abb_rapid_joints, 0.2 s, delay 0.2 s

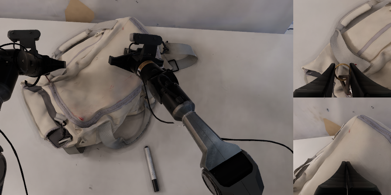R joints 36 140 -122 1 17 30, 560 91 147, 71 49 -51, 28 -85 -43, 0. L joints 3 114 -92 -3 45 2, 498 335 141, 46 3 -89, 8 -100 1, 23. Camera 84 -1 895, 41 3 -91, 8 -100 0
T_ROB_R: MoveAbsJ [35.6,139.8,-122.3,0.8,17.3,30.0], vmax, fine, tool0;
T_ROB_R: g_MoveTo 0.0;
T_ROB_L: MoveAbsJ [3.4,113.7,-92.3,-3.4,45.2,1.5], vmax, fine, tool0;
T_ROB_L: g_MoveTo 23.4;

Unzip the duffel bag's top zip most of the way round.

T_ROB_R: MoveAbsJ [35.7,140.9,-118.9,1.3,14.6,29.3], vmax, fine, tool0;
T_ROB_L: MoveAbsJ [2.8,109.6,-90.4,-2.9,46.8,1.3], vmax, fine, tool0;
T_ROB_L: g_MoveTo 0.0;
